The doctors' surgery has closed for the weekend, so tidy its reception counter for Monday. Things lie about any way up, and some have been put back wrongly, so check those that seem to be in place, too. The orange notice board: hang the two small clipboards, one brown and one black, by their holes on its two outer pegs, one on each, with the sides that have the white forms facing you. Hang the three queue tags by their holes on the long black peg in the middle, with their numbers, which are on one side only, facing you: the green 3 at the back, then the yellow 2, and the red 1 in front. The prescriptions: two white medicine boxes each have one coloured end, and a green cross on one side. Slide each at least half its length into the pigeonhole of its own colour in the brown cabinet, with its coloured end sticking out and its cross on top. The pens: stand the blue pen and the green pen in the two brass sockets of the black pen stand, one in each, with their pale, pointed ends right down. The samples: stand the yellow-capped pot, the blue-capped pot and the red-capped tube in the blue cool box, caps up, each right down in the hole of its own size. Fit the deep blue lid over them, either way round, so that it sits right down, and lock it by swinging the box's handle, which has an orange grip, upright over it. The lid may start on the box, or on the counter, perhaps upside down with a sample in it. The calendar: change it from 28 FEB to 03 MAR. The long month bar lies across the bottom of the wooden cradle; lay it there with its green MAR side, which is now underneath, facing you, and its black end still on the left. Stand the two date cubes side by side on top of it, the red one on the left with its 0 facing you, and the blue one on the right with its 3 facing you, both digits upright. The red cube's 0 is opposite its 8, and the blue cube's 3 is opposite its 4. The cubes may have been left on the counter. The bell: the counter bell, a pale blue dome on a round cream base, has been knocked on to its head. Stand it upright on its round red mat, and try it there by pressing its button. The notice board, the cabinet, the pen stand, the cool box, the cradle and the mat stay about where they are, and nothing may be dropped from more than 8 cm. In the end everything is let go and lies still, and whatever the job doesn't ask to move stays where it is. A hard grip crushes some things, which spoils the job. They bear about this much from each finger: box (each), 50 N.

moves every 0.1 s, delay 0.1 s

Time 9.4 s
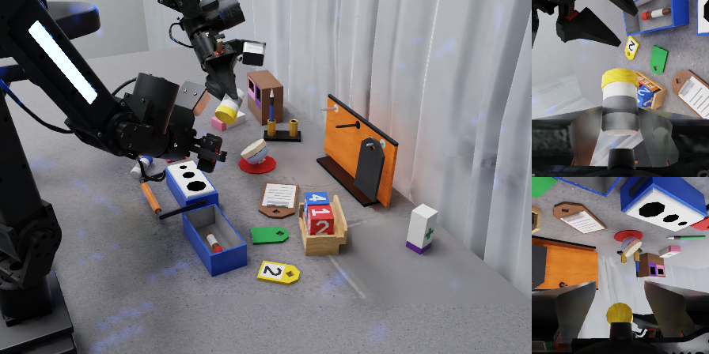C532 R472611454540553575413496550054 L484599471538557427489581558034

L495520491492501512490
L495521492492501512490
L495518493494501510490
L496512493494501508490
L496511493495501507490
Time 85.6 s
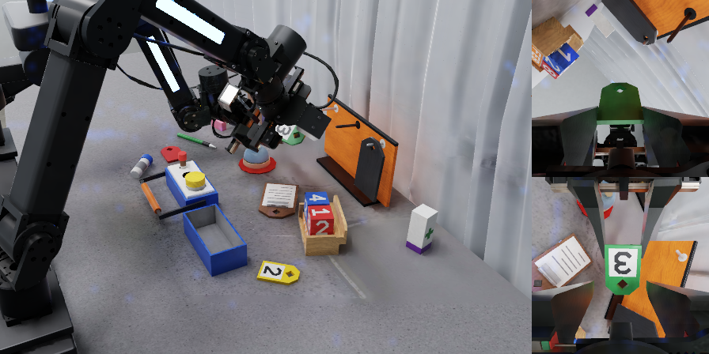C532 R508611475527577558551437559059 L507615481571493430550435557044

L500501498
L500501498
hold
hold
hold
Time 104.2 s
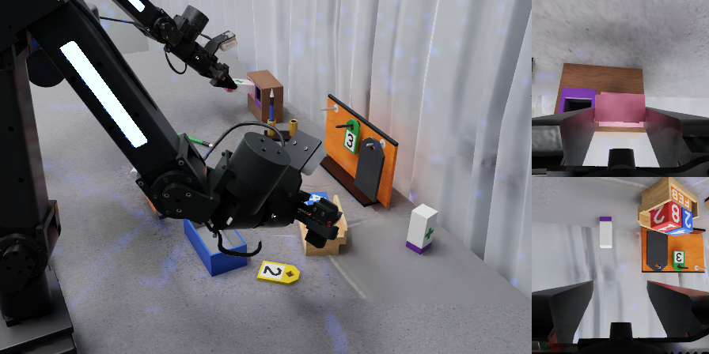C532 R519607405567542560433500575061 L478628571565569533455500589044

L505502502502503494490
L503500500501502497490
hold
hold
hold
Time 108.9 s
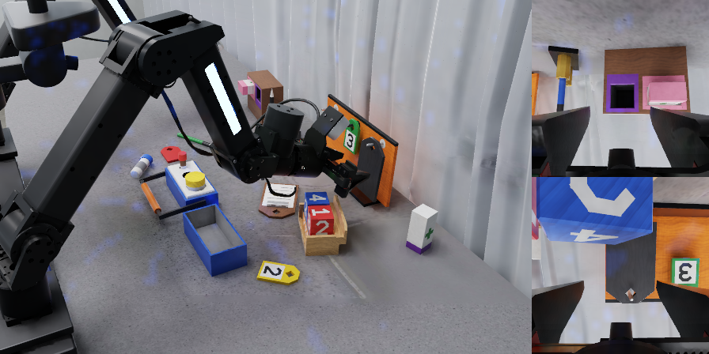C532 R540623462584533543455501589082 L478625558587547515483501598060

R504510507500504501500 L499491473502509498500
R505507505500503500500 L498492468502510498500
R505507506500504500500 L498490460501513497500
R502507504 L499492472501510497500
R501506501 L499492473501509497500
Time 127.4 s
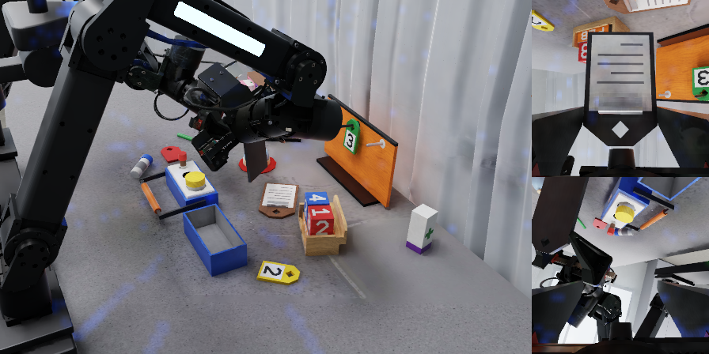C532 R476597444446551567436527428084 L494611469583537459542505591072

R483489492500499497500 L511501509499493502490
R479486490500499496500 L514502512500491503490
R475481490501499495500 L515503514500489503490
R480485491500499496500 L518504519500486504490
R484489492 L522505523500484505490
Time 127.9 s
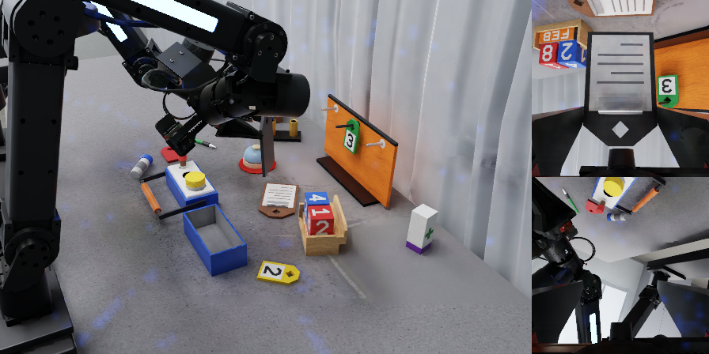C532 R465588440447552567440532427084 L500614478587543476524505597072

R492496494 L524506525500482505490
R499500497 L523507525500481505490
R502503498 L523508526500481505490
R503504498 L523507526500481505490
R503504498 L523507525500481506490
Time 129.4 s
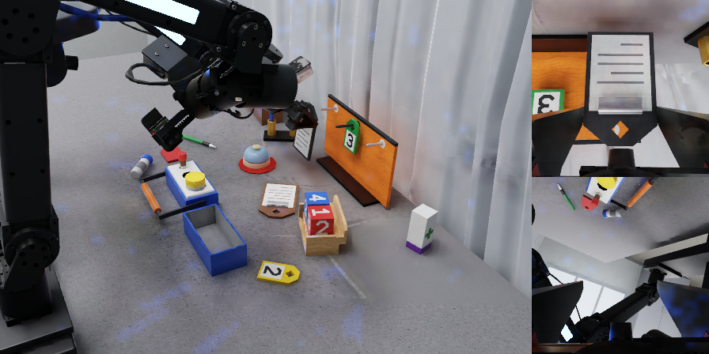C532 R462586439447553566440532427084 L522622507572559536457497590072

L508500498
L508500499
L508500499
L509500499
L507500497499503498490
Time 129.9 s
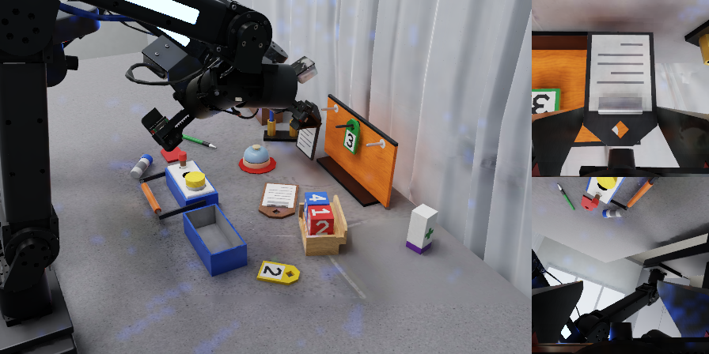C532 R462586439447553566440532427084 L524622508572559537456497590072

L505500494499503499490
L504499494499503499490
L504499493499503499490
L504499493499503499490
L504499493499503499490
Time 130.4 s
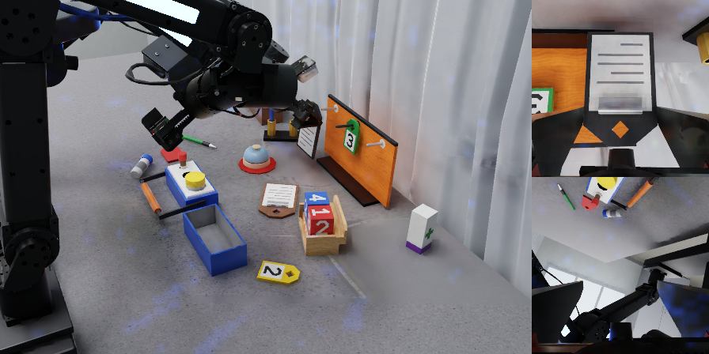C532 R462586439447553566440532427084 L524623510572559537456497590072

L504498494
L503498496
L502499498
hold
hold
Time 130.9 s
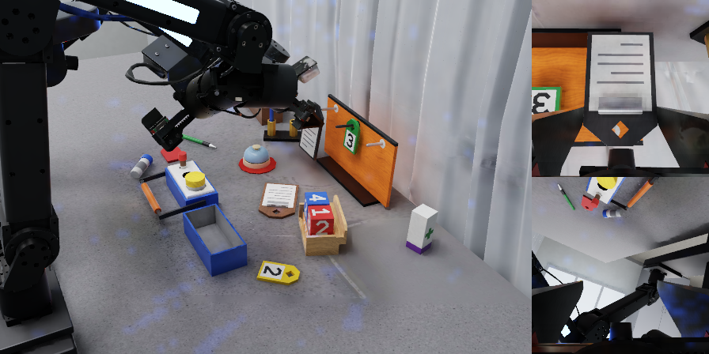C532 R462586439447553566440532427084 L525622508573559535458498591072

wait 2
L498498495500500499490
L496497491499501498490
L495495488
L497491489
L498492493
L500495500
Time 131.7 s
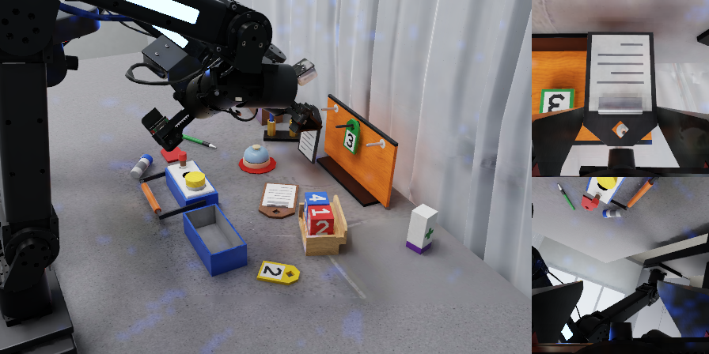C532 R462586439447553566440532427084 L524622504574559533460499592072

L503497505
L504497507
L503501507
L502504506
L501503505
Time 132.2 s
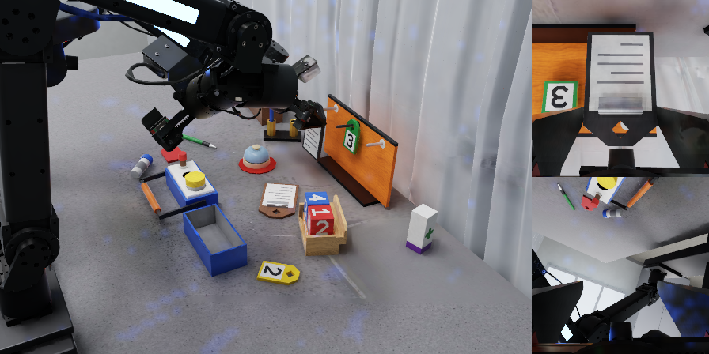C532 R462586439447553566440532427084 L526620504575557533460500592072

L500502503
L499502502
L498502502
L498502501
L498502501
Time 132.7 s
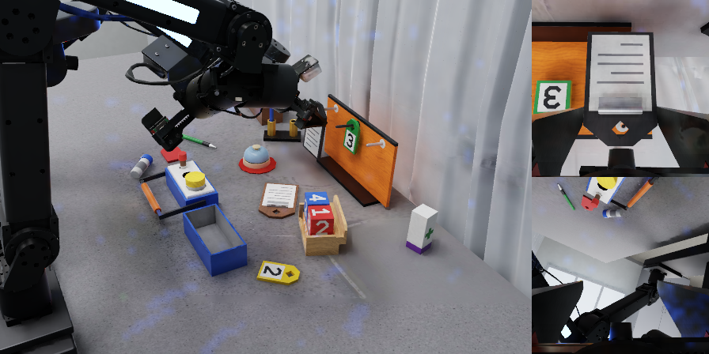C532 R462586439447553566440532427084 L526621506575557534459500591072

L499501501
hold
hold
hold
hold
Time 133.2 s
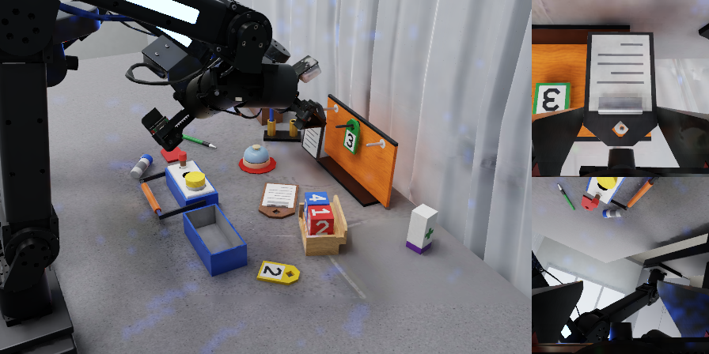C532 R462586439447553566440532427084 L526621506574558534459499591072

L501500501
L502500502
L503500503
L503501503
L504502503
L506502503
L504502502
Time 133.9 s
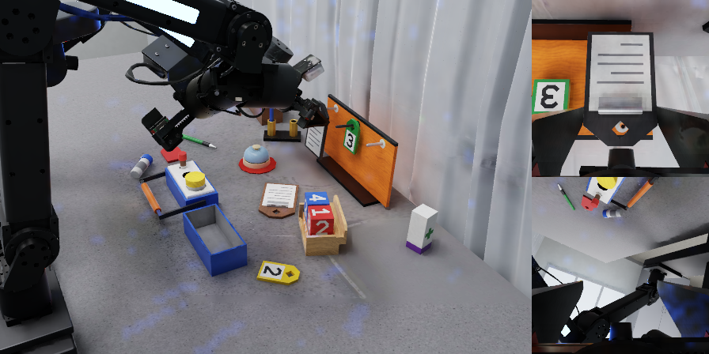C532 R462586439447553566440532427084 L528621506575558533459500591072

L504502502
L506501502
L504502501
L501502501
hold
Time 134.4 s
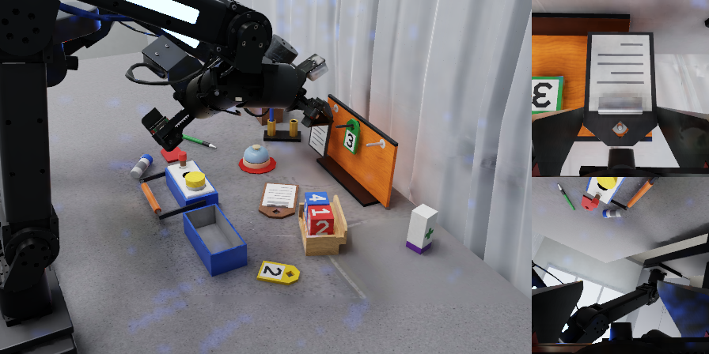C532 R462586439447553566440532427084 L530621508574558534459500591072

hold
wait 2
R505507497499499498500 L506502503
R509513495496498496500 L513503505
R516523491493496494500 L511504504
R520529489492495492500 L506503503
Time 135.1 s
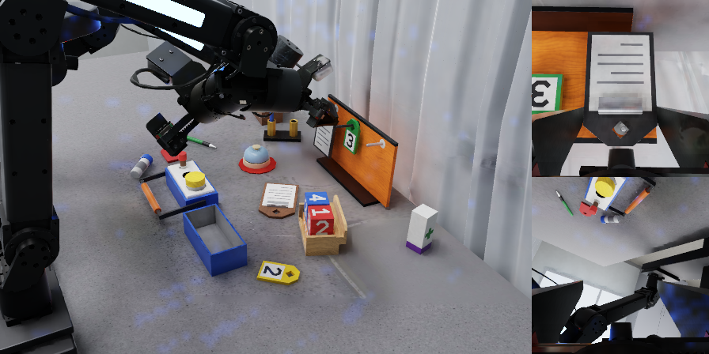C532 R464590438448557564442530425084 L533622509574558533459500591072

R519528489492495492500 L503501502
R519527489492495492490 L501501501
R521528488492495492490 L500503499
R521530487491495492494 L500503499
R521530487491494491491 L500502500500501500514
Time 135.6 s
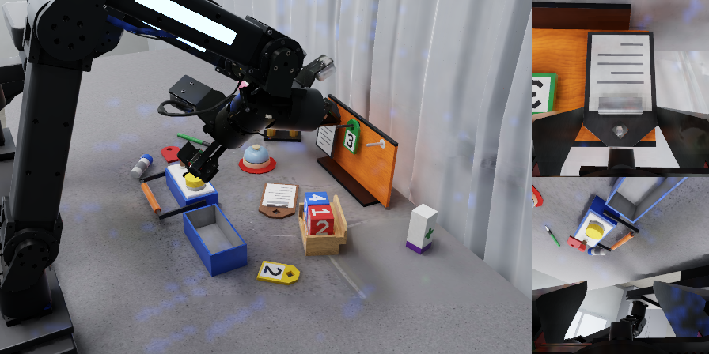C532 R473603433451570551450526417074 L534622510574558534458500591072

R522531487491494491492 L500501500500501500512
R522530487491494492500 L500500500500501500509
R522530487491495492490
R522530487491495491490 L499500499
R521530487491495492494 L498499499
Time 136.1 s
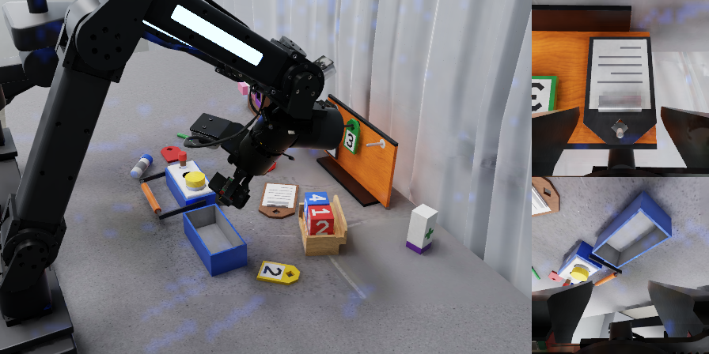C532 R484617427457583536460519410060 L534623510574558533459500591082

R522530487491494492500 L495495498
R523531487490494492500 L493489496
R522530487491495492500 L493486495
R522530487491495492500 L493487494
R522530487490494492500 L492489494
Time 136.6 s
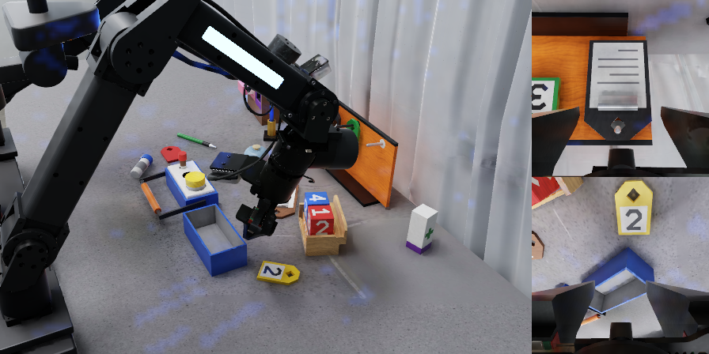C532 R494631422466592521468509406057 L531622509574559533460500592082

R520527488491495492500 L492490496
R515522490493496494500 L491487502500498499500
R513518492494496495500 L489485507500497499500
R508511495497497497500 L483480515500495499500
R503505497 L477476520500494498500
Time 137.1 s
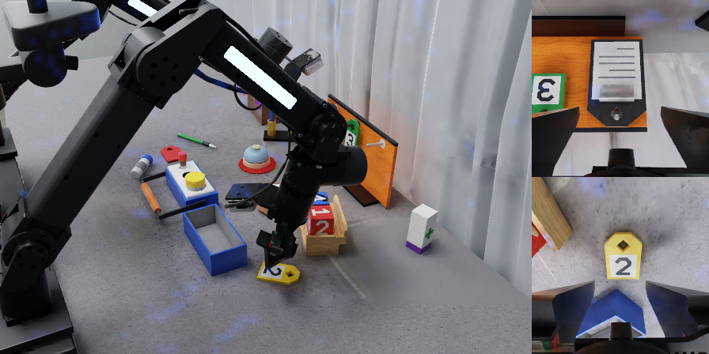C532 R502641417475596508474501403057 L526618508573559533460499591082

R500502499 L477475523500493498500
R499502498 L477475522501493498500
R498501498 L475476521500494499500
R498501498 L474475520500494499500
R499501499 L483482513500496499500
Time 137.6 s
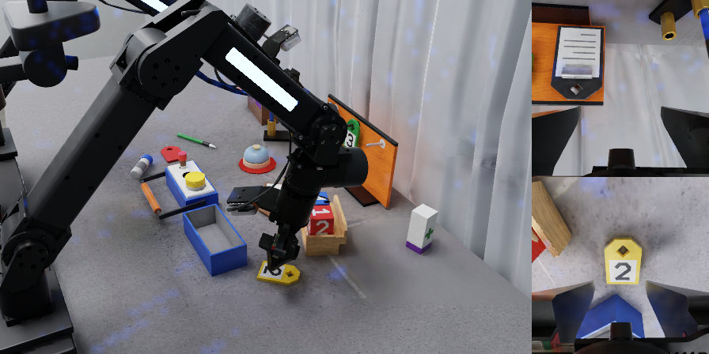C532 R502642417475597508475501403057 L514607518571558540452499588082

L482484513500496500500
L476485517500495501500
L472478521500494500500
L482483514500495499500
L481486516500495500500
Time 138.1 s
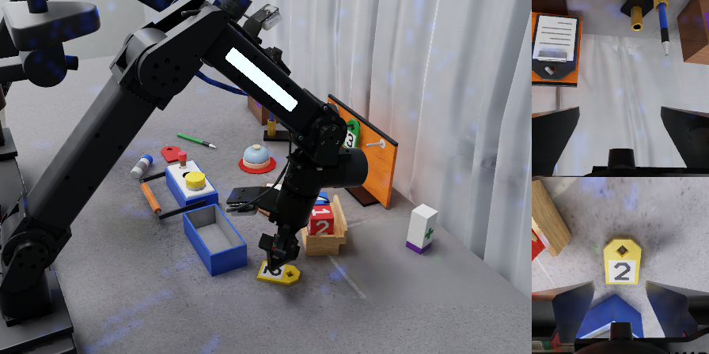C532 R502642417475597507475501403057 L505599525569557544446499584082

L475487517499495501500
L471482520499494500500
L481485515500495499500
L480490514500495500500
L474490516500495501500
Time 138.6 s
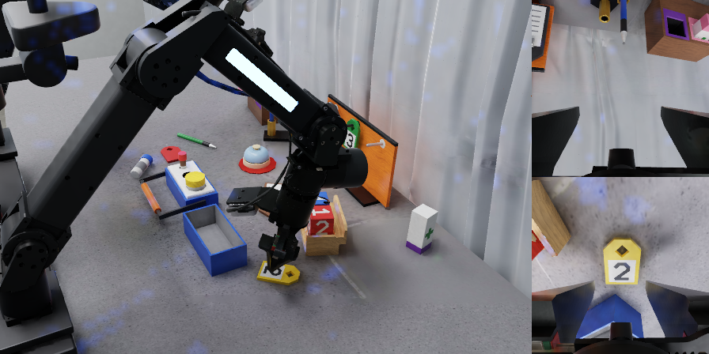C532 R502642417475597507475501403057 L495593533565557550440499580082

L469485521500494500500
L479488517500495500500
L480492514499496500500
L475492516499495501500
L469488521500494500500
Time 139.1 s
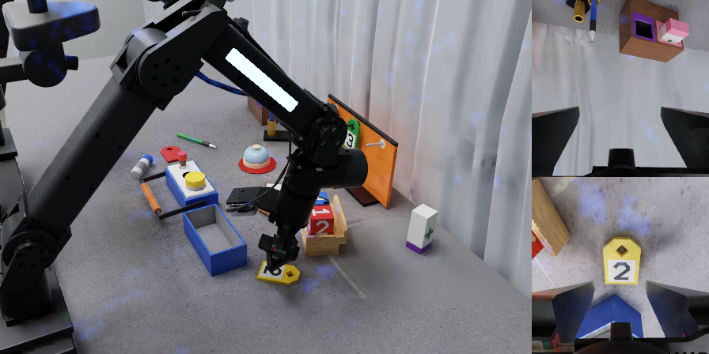C532 R502642417475597507475501403057 L484589541561558554434499575082

L478490516500496499500
L482493511500497500500
L482493510500497500500
L481492511500497500500
L483493511500497500500
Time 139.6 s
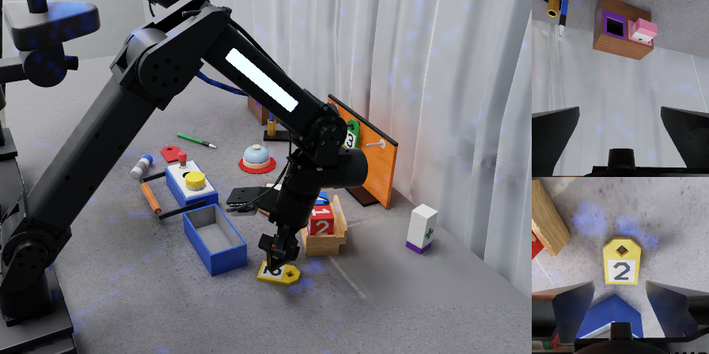C532 R502642417475597507475501403057 L474585549557558558429499570082

L487495508
L490495505500498501500
L492496503
L491496504
L491495505500498500500
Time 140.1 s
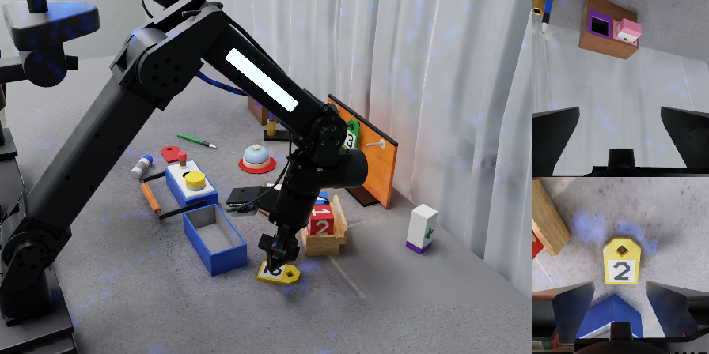C532 R502642417475597507475501403057 L469584552555558560427499568082

L492496504
L492496503
L494496502
L496497500
L498498499
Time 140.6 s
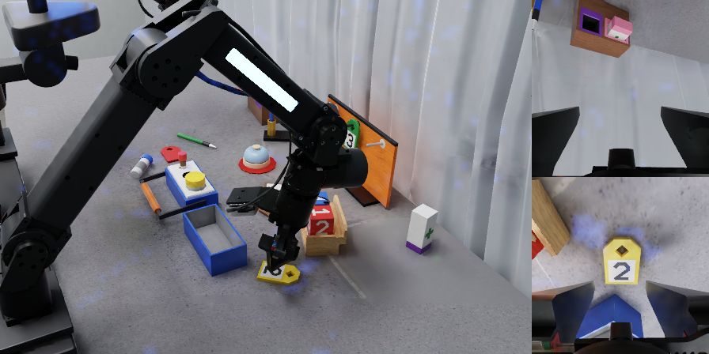C532 R502642417475597507475501403057 L467583554554558561426499567082

L499498499
L499498499
L499498499
L499498499
hold
hold
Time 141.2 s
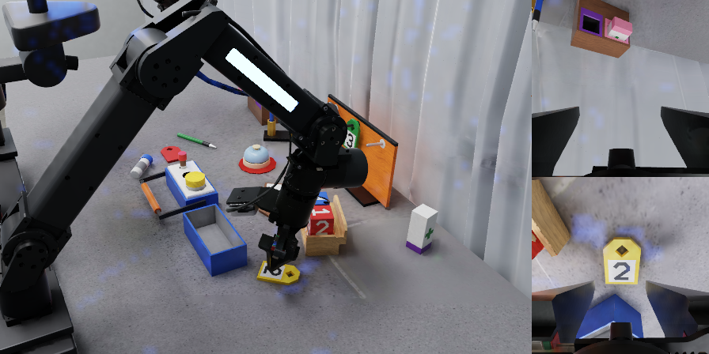C532 R502642417475597507475501403057 L466582554554558561426499567082

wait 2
R499503500
R498506500
R498508500
R498509501
R499507501
R499507501
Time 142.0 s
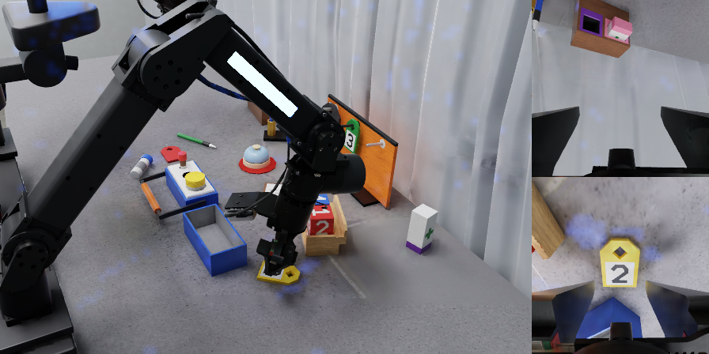C532 R501644416475596507475501403057 L466582554554558561426499567082

R499508501
R498509502
R498509502
R499507502
R500505501
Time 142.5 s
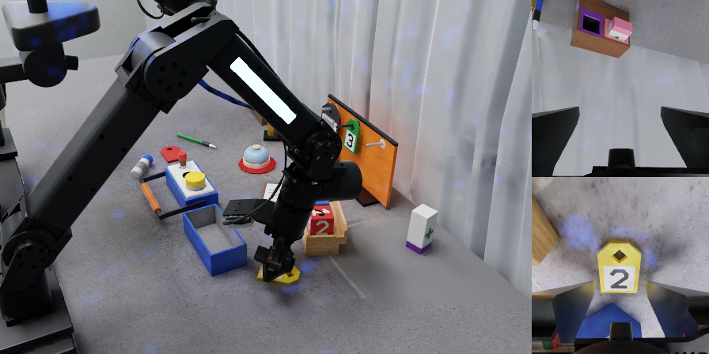C532 R500648417475597507476501403057 L466582554554558561426499567082

R500503501
R500503501
R500503501
R500503501
R500503501
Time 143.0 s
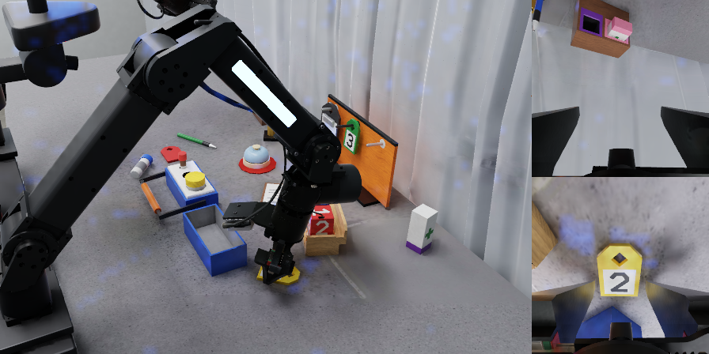C532 R500649417475597507476501403057 L466582554554558561426499567082

R500502501
hold
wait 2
L506507498500503499500
R500500501 L512515495501506499500
R500500501500501500476 L520523492501510498487
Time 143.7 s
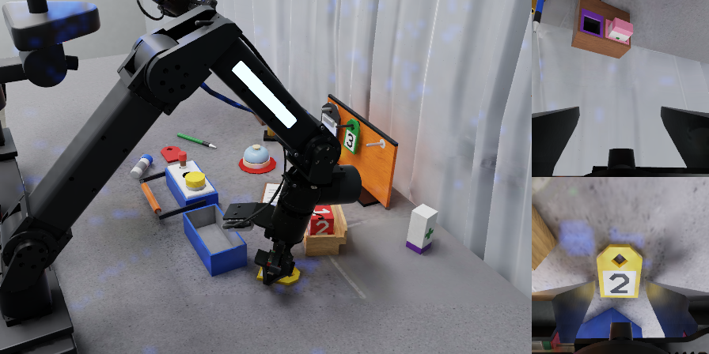C532 R500649417475597507476501403057 L467584554555558560427499568082

R500501501499500500476 L524527491501513498487
R500501502500500500487 L527528489501515497492
R500500502501500500491 L528528488502515497479
R500500501501500500491 L528528488502515497479
R500500501501500500491 L527527488502515497488
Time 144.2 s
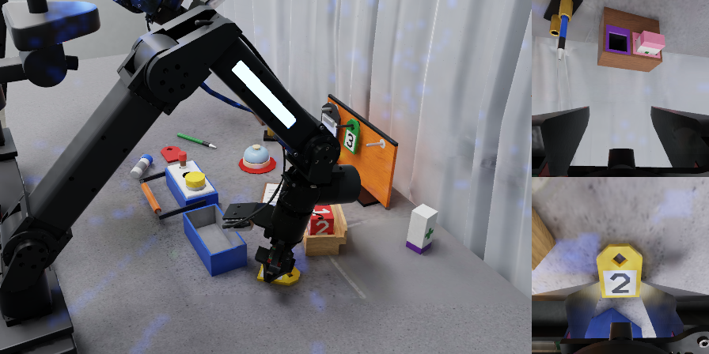C532 R500649416475597506475500403043 L477598550567556549441500581057

L518517492501510497500
L518518492501510497484
L522522491502512497484
L526530488501514498490
L519518491501510498500
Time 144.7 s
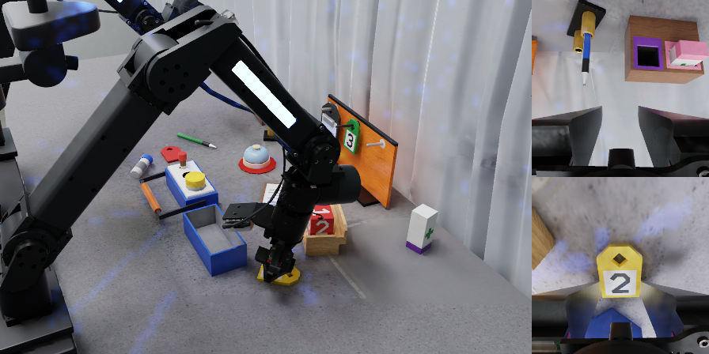C532 R500649416475597506475500403043 L486610545576554536457500590035

R500498501 L519516491502510497500
R500495501 L523520491502512496500
R500493501 L524526488501514497500
R500481502 L518520489501511498500
R501471501499499498490 L515513492501508498500
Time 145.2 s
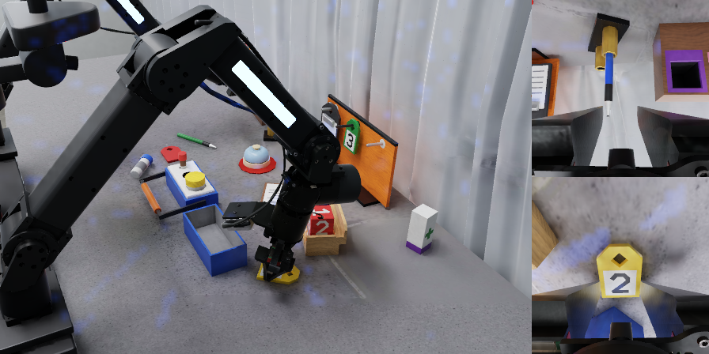C532 R500649417475597508475501403043 L494621541582552522474500596034

R504463507499496494490 L509506496501505498500
R505462511498493491490 L504503497
R505471508498494492490 L502501499
R506472509498494490490 L502502500
R508470511498493488490 L501502499
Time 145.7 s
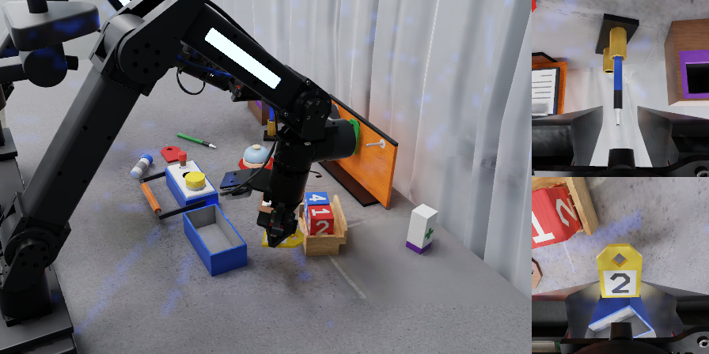C532 R502635423485599508482505402043 L497622540584550518479500598034

R507471513498492488490 L501502499
R509470515499492487490
R510469515499491485490
R511470514499492486490
R512472518500492484490
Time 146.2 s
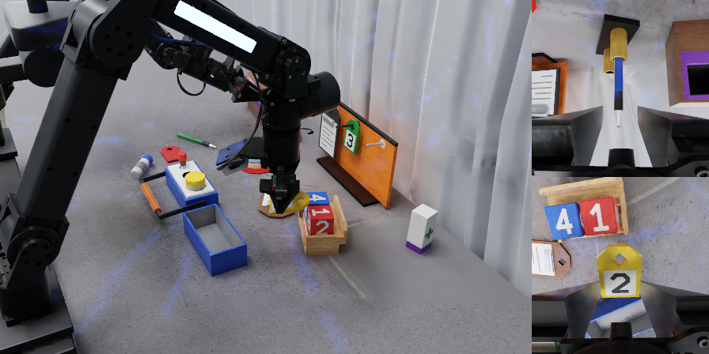C532 R505622431503600508496508400043 L497623540585550518479500598034

R514473521500491482490
R511479515499494486490
R513487517500495485490
R515491521500495482490
R518494530502494477490
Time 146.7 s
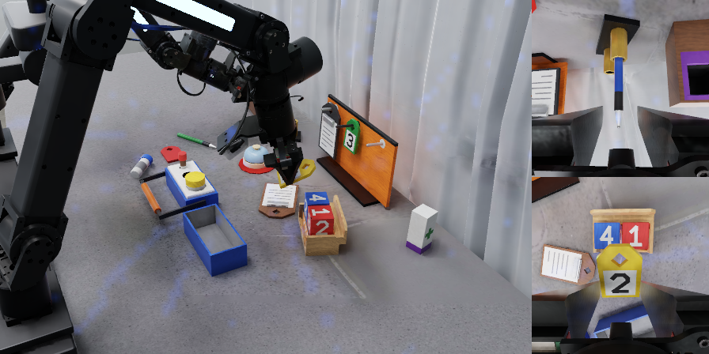C532 R508615441522597511509509401043 L497623540585550518479500598034

R519498533503494476490
R521500532504495476490
R521501533504495475490
R521502533504495475490
R521501534504496475490
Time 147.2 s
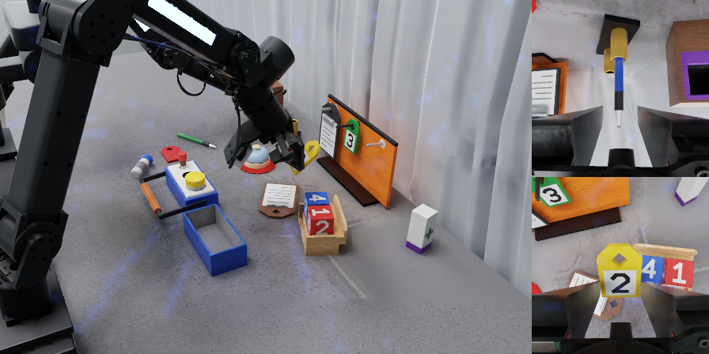C532 R514618457550584521523510403043 L497623540585550518479500598034

R521499534504496475490
R521498534504496475490
R520498533504496475490
R519497531504497476490
R515494520503499483490
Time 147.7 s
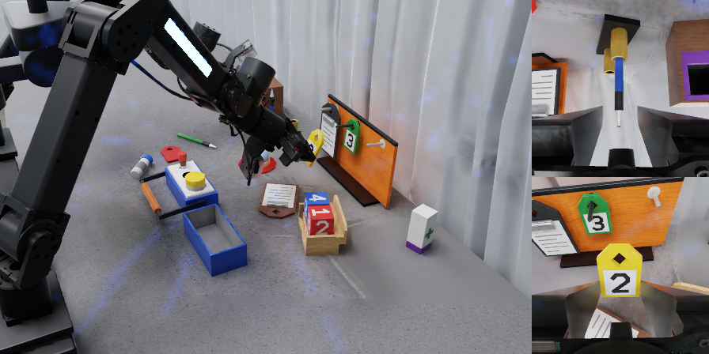C532 R520623473572561532536506407043 L497623540585550518479500598034

R513493517503499485490
R514492517504500485490
R512494517503500485490
R509493511502500489490
R509491508502501490490
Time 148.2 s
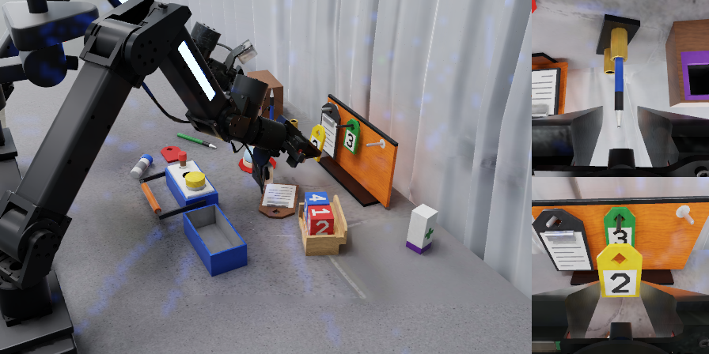C532 R523625482580546538542503409043 L497623540585550518479500598034

R509492507502502490490
R507494505502502492490
R509493502501502495490
R512491500501503496490
R512492499501503497490
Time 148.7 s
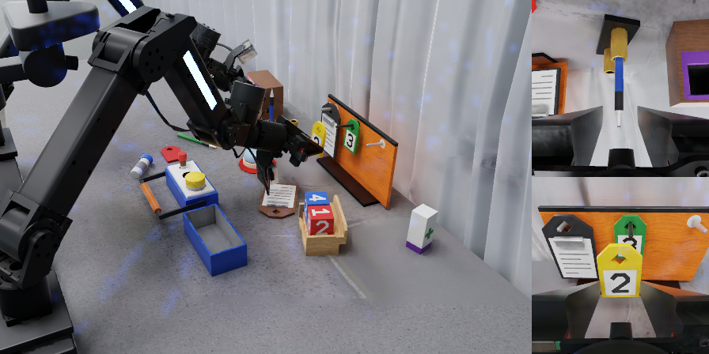C532 R525625486583538540543501410043 L497623540585550518479500598034

R512495498500503498490
R512495499
R509495499
R506496498
R505496497
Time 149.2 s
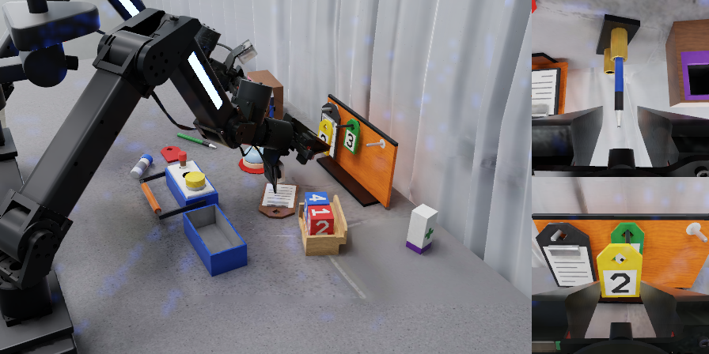C532 R528624486584537540543501410043 L497623540585550518479500598034

R505496497
R505496497
R504496497
R503497498
R501498499
hold
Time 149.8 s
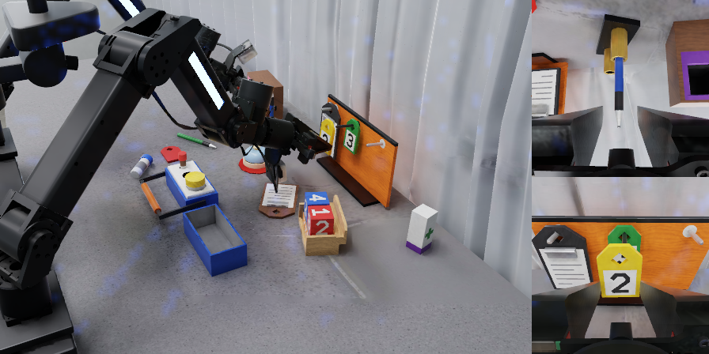C532 R529623486585537538541500409043 L497623540585550518479500598034

hold
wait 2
R501499499501500499490
R503499498502500498490
R503500498
R503501499
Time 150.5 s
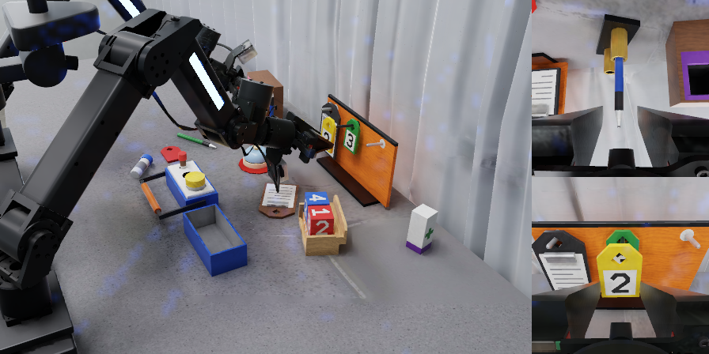C532 R530622485586534538541501409043 L497623540585550518479500598034

R502502501
R503502502
R504502504
R505502505
R504503503
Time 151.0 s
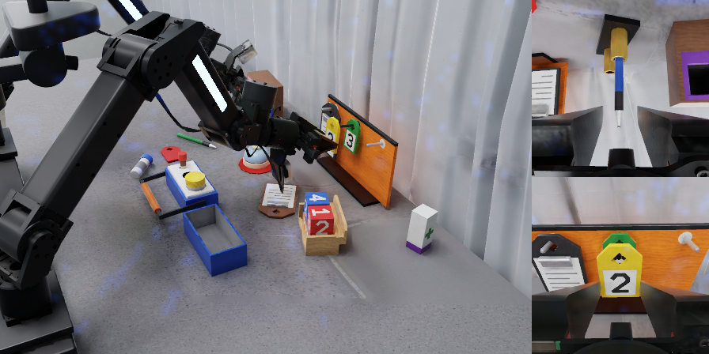C532 R532622486586533538540501408043 L497623540585550518479500598034

R504503503
R505503503
R504503503
R501503501
R499502501
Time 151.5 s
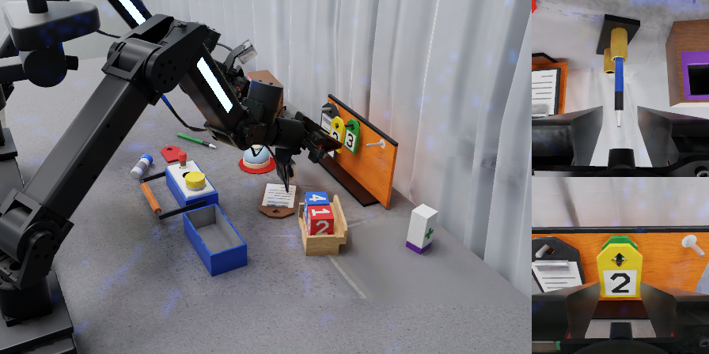C532 R534623487586534538541501409043 L497623540585550518479500598034

R499502501
R499502501
hold
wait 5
R504501501 L508504502
R507501503 L515508503
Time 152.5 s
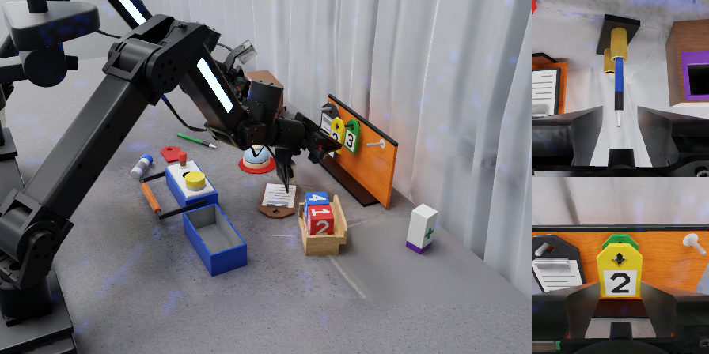C532 R534623487586534539541501409043 L498623540585550518479500598034

R510502505 L515510503
R512502505 L511509502
R509503504 L506505503
R507502503 L503503501
R503502502 L501502501500499501466
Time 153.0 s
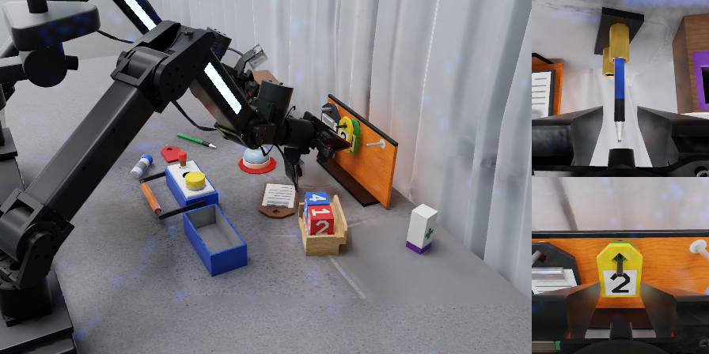C532 R539624489586534539541501409043 L503626541585550517480500598034

R501502501 L501502501500499501466
R499502500500500499519 L500502501500499501480
R499501500500500499519 L500503501500499501491
R500500500500500499513 L499502501500499501491
L499502501500499501491
